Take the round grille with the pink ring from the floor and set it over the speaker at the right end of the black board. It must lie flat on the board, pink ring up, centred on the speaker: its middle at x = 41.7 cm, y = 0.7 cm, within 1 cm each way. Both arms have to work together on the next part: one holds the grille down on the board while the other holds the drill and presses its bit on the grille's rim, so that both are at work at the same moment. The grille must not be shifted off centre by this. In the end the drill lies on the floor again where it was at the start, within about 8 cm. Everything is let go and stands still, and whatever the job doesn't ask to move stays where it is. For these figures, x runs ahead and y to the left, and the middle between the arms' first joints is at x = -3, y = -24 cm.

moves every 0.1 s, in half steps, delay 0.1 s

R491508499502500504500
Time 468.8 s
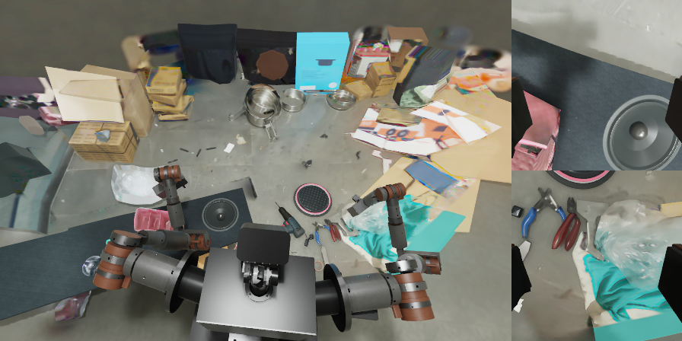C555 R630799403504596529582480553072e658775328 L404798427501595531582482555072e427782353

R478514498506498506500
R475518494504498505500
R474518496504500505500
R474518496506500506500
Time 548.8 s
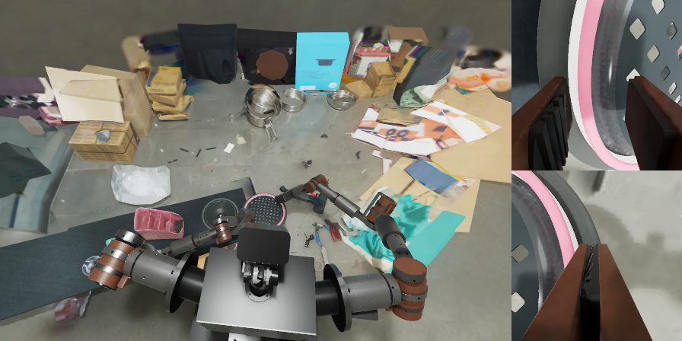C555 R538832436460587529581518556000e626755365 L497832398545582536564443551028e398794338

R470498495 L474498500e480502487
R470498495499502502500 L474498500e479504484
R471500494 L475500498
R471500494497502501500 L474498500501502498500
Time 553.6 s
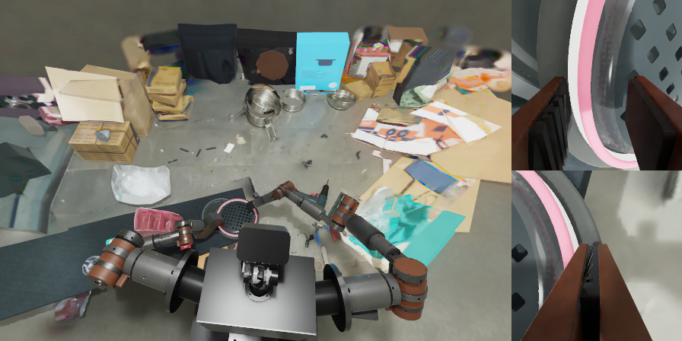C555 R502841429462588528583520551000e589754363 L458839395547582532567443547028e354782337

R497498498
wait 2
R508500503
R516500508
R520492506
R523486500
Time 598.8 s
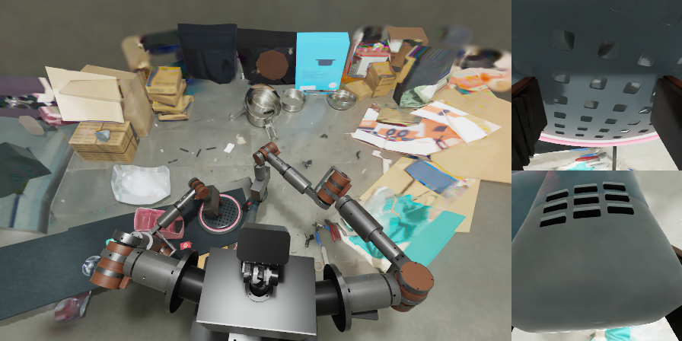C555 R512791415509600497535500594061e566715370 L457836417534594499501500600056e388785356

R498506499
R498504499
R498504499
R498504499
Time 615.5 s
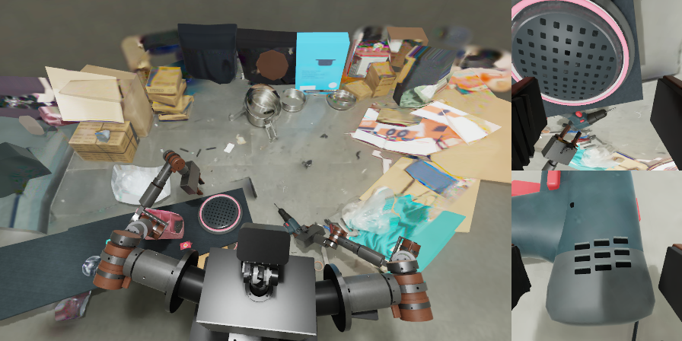C555 R569870402463575555583500556073e654777324 L434803431534594499501500600056e377771373

R503478495
R505474496
R505474496
R503474495
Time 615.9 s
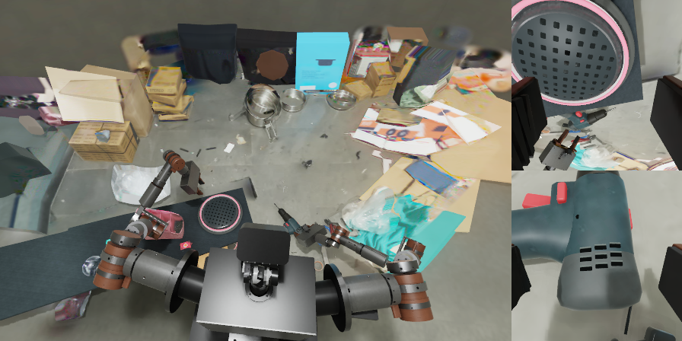C555 R570864400463575555583500556073e657776324 L434803431534594499501500600056e377771373

R503474495
R505474496
R505478496
R503478495
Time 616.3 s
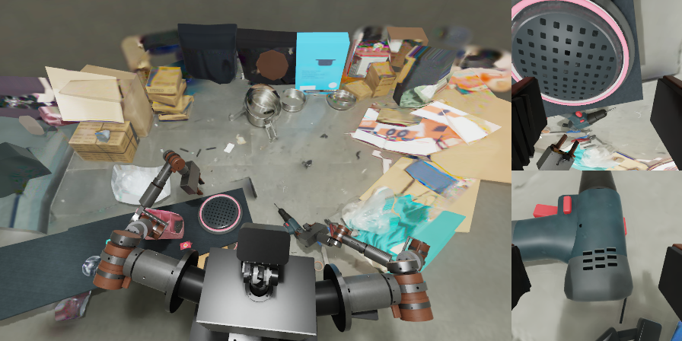C555 R571859399463575555583500556073e660774323 L434803431534594499501500600056e377771373

R503476495
R502474497
R504472498
R505472496
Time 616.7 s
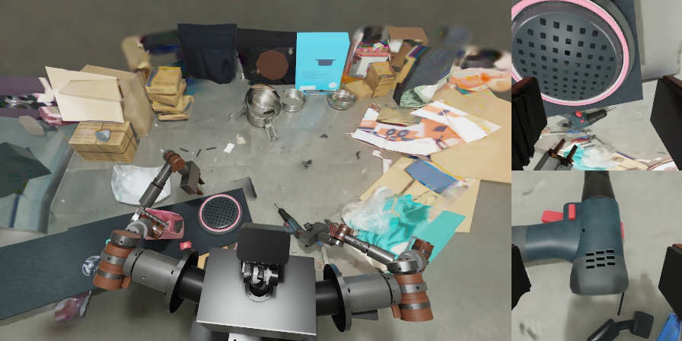C555 R571853398463575555583500556073e663772323 L434803431534594499501500600056e377771373

R505474496e509496494
R502474497e509496494
R502474497
R502474497
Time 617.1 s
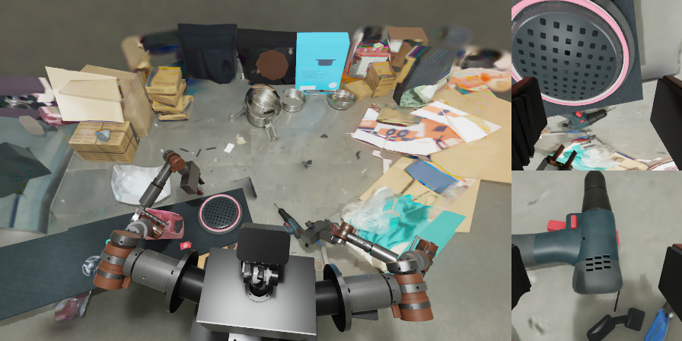C555 R572848398463575555583500556073e665770323 L434803431534594499501500600056e377771373

R504474498
R504474498
R503472499
R501472498
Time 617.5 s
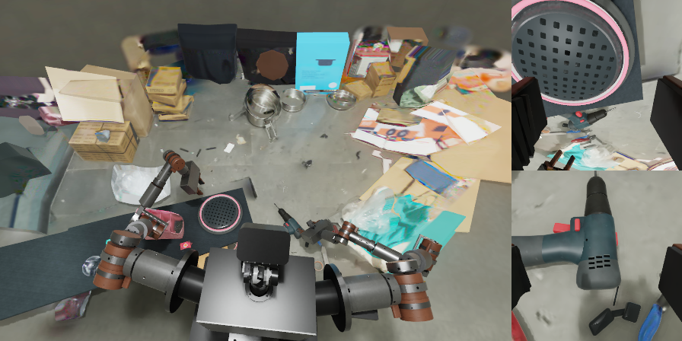C555 R572842396463575555583500556073e668768323 L434803431534594499501500600056e377771373

R502472497
R503476499
R502488501
hold
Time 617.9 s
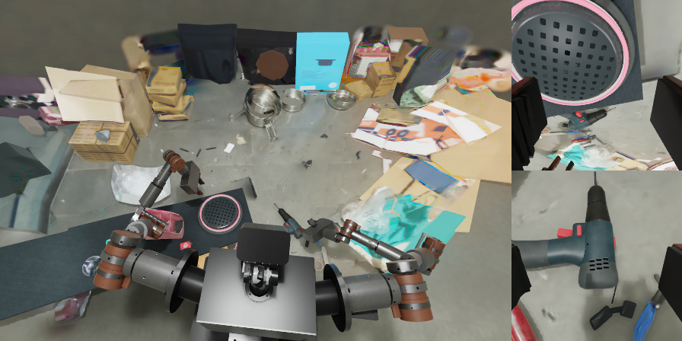C555 R573837396463575555583500556073e669766324 L434803431534594499501500600056e377771373

hold
hold
hold
hold
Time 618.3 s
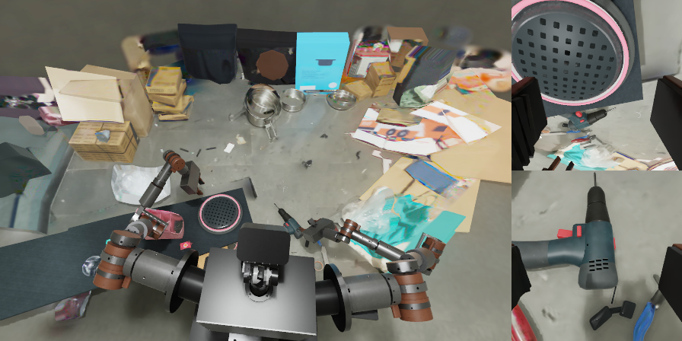C555 R573837396463575555583500556073e669766324 L434803431534594499501500600056e377771373

hold
hold
hold
hold
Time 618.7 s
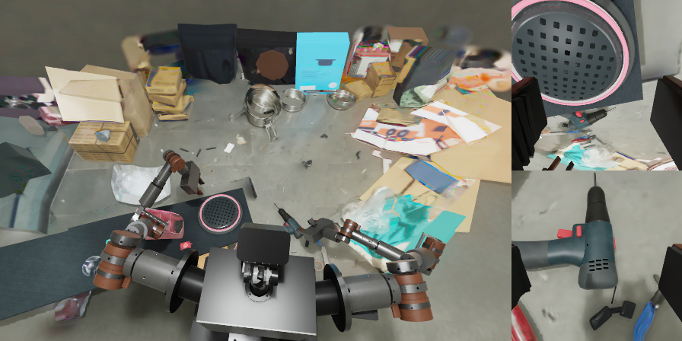C555 R573837396463575555583500556073e669766324 L434803431534594499501500600056e377771373

hold
hold
hold
hold
